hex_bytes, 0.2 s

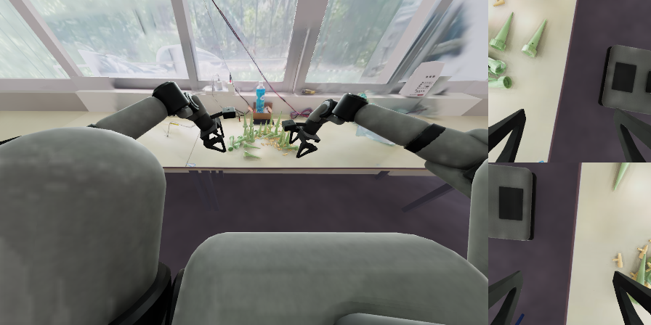R 217 371 449, -31 95 -2, -9 0 100, 89. L -85 330 435, 46 88 9, 18 0 -98, 89. Base. Camera 501, 0 71 70, 100 0 0

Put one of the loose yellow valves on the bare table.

80080080080080080002F80080080080080080002087D7F3800
